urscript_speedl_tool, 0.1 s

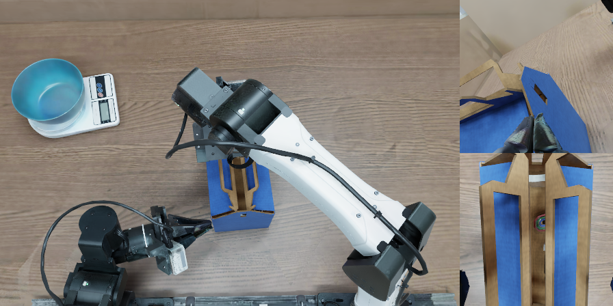R 3 659 274, -1 95 31, 99 -2 11, 90. L -53 705 127, 95 13 27, 16 54 -83, 0. Camera 900, -1 93 36, 100 1 0

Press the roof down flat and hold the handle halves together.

speedl(in_tool([-0.016, 0.002, 0.069, 0.00, 0.00, 0.00]), a=5) # right
rq_move(0) # right
speedl(in_tool([0.000, 0.000, 0.000, 0.00, 0.00, -0.04]), a=5) # left
rq_move(253) # left
